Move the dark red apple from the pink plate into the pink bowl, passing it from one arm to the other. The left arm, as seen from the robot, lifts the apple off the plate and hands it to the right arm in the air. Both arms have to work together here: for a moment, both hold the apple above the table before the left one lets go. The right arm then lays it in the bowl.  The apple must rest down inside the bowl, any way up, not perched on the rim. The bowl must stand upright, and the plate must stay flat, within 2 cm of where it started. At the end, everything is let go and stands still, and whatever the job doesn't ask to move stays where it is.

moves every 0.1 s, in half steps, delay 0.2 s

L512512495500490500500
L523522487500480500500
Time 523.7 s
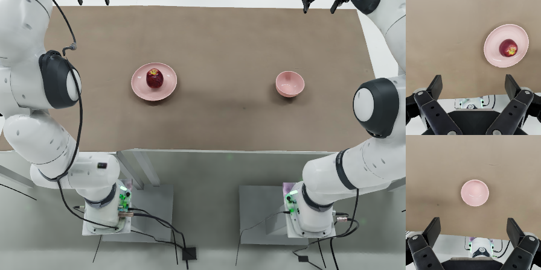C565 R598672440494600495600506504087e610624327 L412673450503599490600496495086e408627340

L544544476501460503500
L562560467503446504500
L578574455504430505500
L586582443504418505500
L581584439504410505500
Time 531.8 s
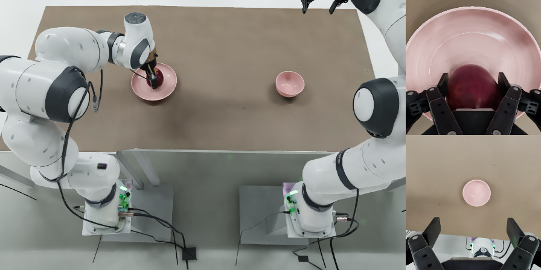C565 R596673440491599495600509504087e610624326 L449755431500600500460500592070e414626335

R382562484504506558500 L508342497513516437490
R381556477504506563500 L518340500514518429490
R389550472505506564500 L530348502516518425490
R396542471507508565500 L546368506517520423490
R400538471507508565500 L559384512515520422490
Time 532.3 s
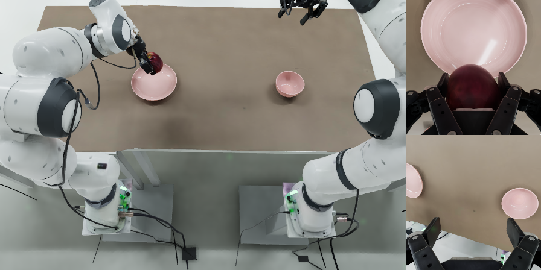C565 R575683442459591495591541501087e610624326 L452732434536593503470509595070e412624325

R405536471507508565500 L575400516515520422490
R406534474507508565500 L586410520515520422490
R406532476507508565500 L603426524515520422490
R406530478507508565500 L610438528514520421490
R401530482507510565500 L626452527514520421490
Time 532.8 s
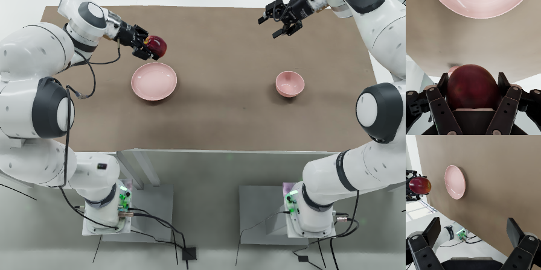C565 R555691440425567499567575499087e610624323 L463711436576564503487511599070e409624323

R397532490505510564500 L633460526514518421490
R386536497505510564500 L633472522513516428490
R377540504504508563500 L629478517511514436490
R376536505505508556500 L610484514511510449490
R377530506505506552500 L594484510510508460490
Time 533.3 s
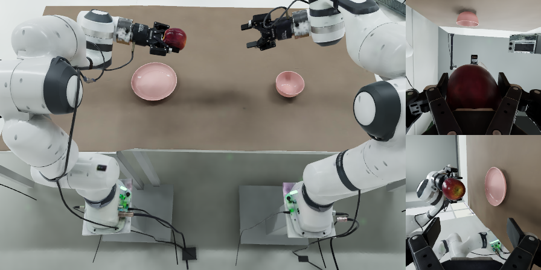C565 R537695437406534504534594498087e609624325 L483703438597525496502506600070e410626337

R397518507502504539500 L566484507507504474490
R412508509503502529500 L546482506504500484490
R438498511502502517500 L526482507502498492490
R454488515503502511500 L513480505503498495490
R470486514503502506500 L507482504503496495490
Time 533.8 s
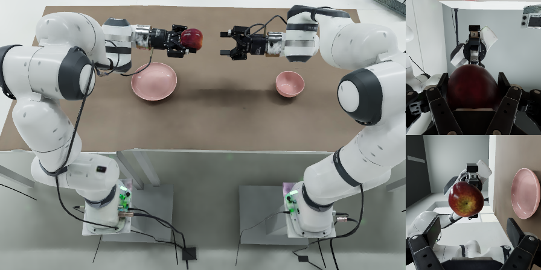C565 R515703437400504507504600498087e604628338 L500703439600502490510502600070e413631351

R482488513503504506500 L507486504503496495490
R489492512504504505500 L506486501
R492496512503504504500 L506488501
R490496511 L506488501
R490496511 L506488501
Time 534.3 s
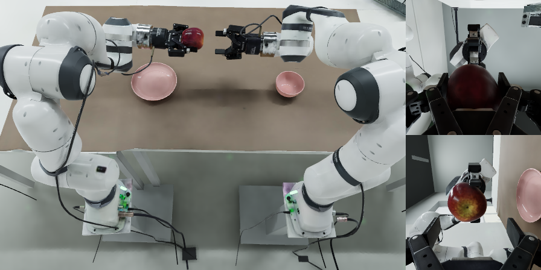C565 R512702438400502507502600499087e603628340 L501703439600502490510501600070e413631351

R490496511 L506488501
R490496511 L506488501
R490496511 L505490498
R491498509 L505494496
R495502506 L502496496
R497502505 L498498495
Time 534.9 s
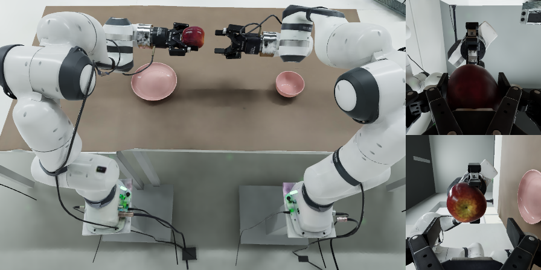C565 R511701438400501508500600499087e603628340 L502702440600500492508500600070e414631351

R498502504 L497500496
L496500495
L496500495
L496498495
L496498495
L496498495
L496498495
L496498495
L496498495
L497498496
L496496498
L496496498
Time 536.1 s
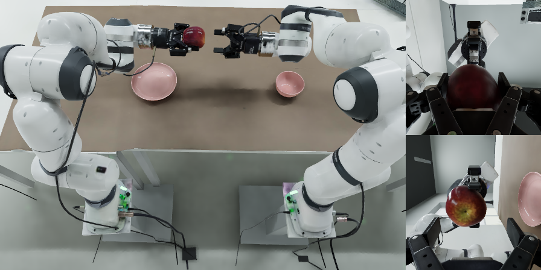C565 R510701439400500508500600500087e603629341 L502702440600500492508500600070e414631351

L496498498
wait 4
R493494501
R485486503
R468482506
R455480508
R444484507
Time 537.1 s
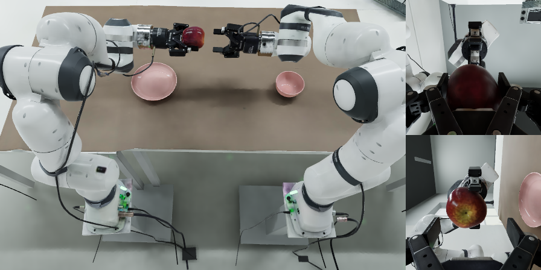C565 R509700439400500509500600500087e602629341 L501701439600500492508500600070e414631350

R440490507
R446496508
R452500509
R466500509
R475500509
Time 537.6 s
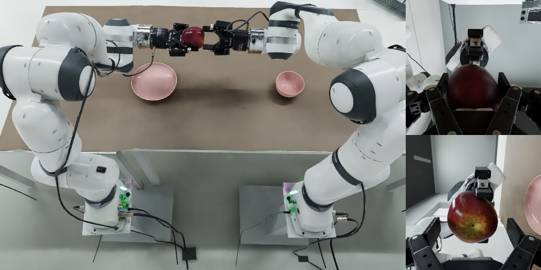C565 R499698440400500509500600502087e600629341 L501701439600500492508500600070e414631350

R482500509
R487498507
R493498505
R495498504
R498498504496500500460
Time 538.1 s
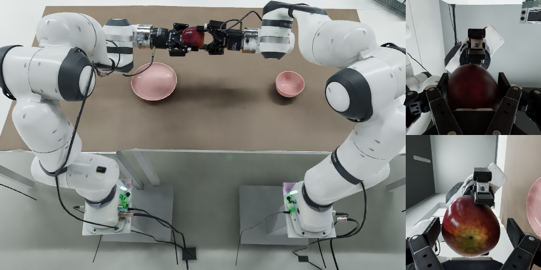C565 R494698441400500508500600502087e598630343 L501701439600500492508500600070e414631350

R498498504496500500460
R498498504496500500460
R499502502496500500460 L503498499
R502502501496500500460 L504498500
R502502501496500500460 L504498500
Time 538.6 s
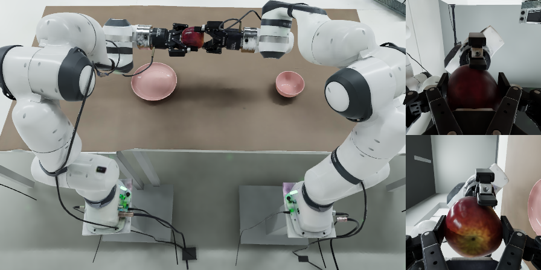C565 R494698441400500509500600502072e598631344 L501702439600500492508500600070e413631350

L504498500
L504498500
L504498500
L504498500
L504498500
L504498500
L504498500
L504498500
L504498500
L504498500
L504498500
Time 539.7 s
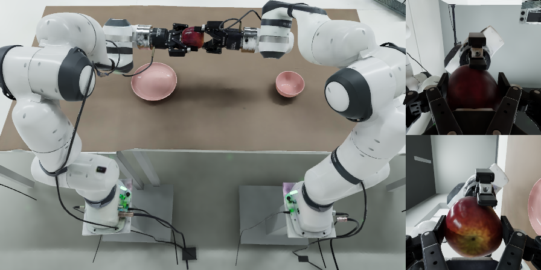C565 R494698441400500509500600501072e598631344 L501702439600500492508501600070e413631350

L504498500
L504498500502502501517
L504498500502502501517
L504498500502502501517
L504498502502502501514
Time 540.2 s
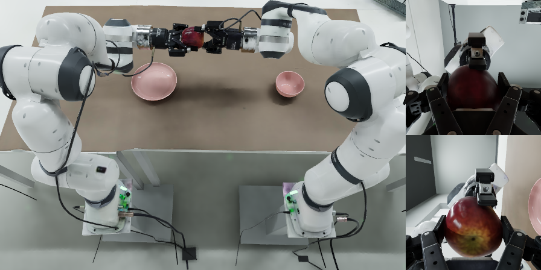C565 R494698441400500509500600500072e598631344 L501702439600500492508501600071e413631350

R499496497 L496506503
R496490495506498501490 L495510502
R496488495506498501490 L495512502
R496486495506498501490 L493514501
R496486495506498501490 L493514501
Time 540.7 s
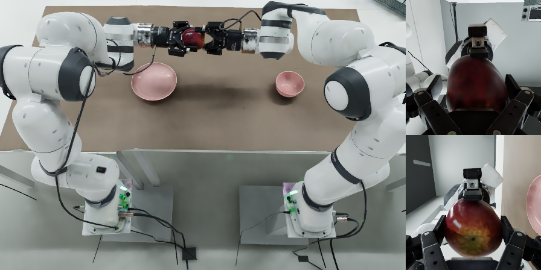C565 R494700442400501509500600497072e598631344 L502700439600499491509499600086e414631350

R496486495506498501490 L493514501
R496486495506498501490 L493514501
R496486495508498502490 L493514501
R514486494508498502490 L482514504
R533486492508498502490 L470514505
R569488488503502490490 L447514506
R603490484497504480490 L425512506
R641492472489510465490 L400510507
R666488462482516452490 L385508505
R668484450480520447490 L387508505
R662482440478522446490 L397508503
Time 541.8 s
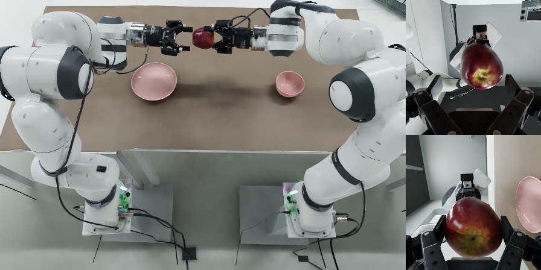C565 R506701444401511512510599492072e601629340 L494700441600500491509499600086e412631350

R649488438477522445490 L417508500
R641496440477522445490 L434508497
R634504446477522445490 L452508498
R630508450477522445490 L463508497
R626512453477522445490 L474508498
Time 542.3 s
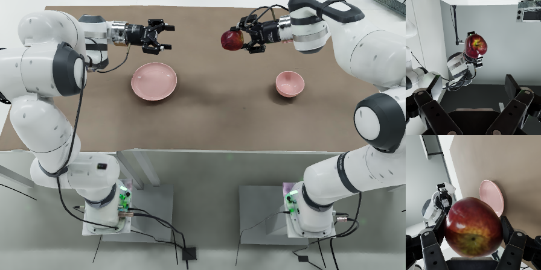C565 R532700440414546520540587472072e608624320 L478700442600500492508499600086e408631350

R623514454477522445490 L481510497
R621518454478522443490 L484510496
R621520454478522443490 L484510496
R622524451475520444490 L484508496
R627526451475520444490 L484508496
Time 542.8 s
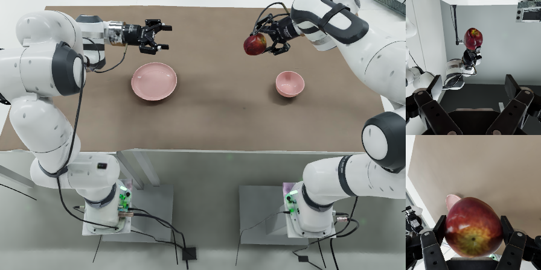C565 R553703436438576521561563451072e609623309 L476700442600500492508499600086e407631350

R633532452473520443490 L484508496
R637536454473520443490 L483510498
R638554455473522443490 L483510498
R638570456474522441490 L485508499
R619588462477518450490 L489506499
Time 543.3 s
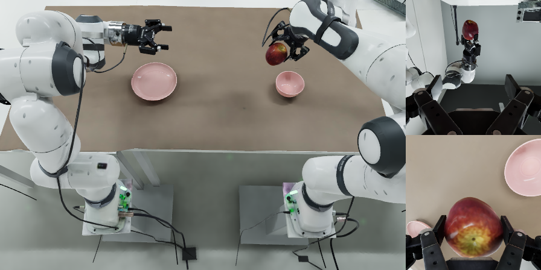C565 R575710430470595512569530434072e607623306 L476700442600500492508499600086e407631350

R595604468478514455490 L489506499
R568602477484508469490 L491506500
R549592485491504482490 L494506499
R536570492497500489490 L494506499
R531550492498498490490 L494506499
